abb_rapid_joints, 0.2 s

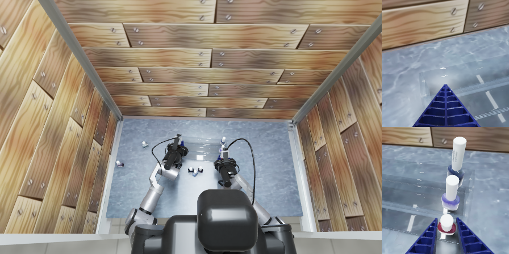R joints -14 -20 33 -111 13 61 -49, 455 -113 74, 80 8 -59, 11 -99 1, 31. L joints -22 21 -18 -92 13 39 77, 546 126 86, 81 -27 -51, -32 -95 0, 0. Camera 34 55 1302, 45 1 -89, -1 -100 -2
T_ROB_R: MoveAbsJ [-14.0,-20.2,33.4,-110.8,13.0,60.8,-48.6], vmax, fine, tool0;
T_ROB_R: g_MoveTo 31.0;
T_ROB_L: MoveAbsJ [-21.7,21.5,-18.4,-92.1,12.6,39.0,77.3], vmax, fine, tool0;
T_ROB_L: g_MoveTo 0.0;

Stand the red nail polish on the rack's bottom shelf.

T_ROB_R: MoveAbsJ [-14.6,-20.6,33.0,-112.6,12.0,62.5,-49.2], vmax, fine, tool0;
T_ROB_R: g_MoveTo 31.6;
T_ROB_L: MoveAbsJ [-22.3,21.6,-18.3,-92.1,12.9,40.2,77.2], vmax, fine, tool0;
